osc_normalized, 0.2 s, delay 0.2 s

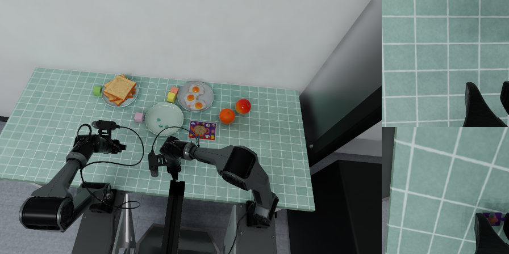R 145 45 27, 0 -1 -100, 97 23 -1, 23. L 194 300 81, 34 0 -94, -1 -100 0, 27. Camera -153 -37 979, 46 3 -89, 9 -100 2

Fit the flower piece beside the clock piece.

[0.000, 0.001, 0.007, 0.000, 0.000, 0.000, 0.57, 0.000, 0.000, 0.000, 0.000, 0.000, 0.000, 0.44]
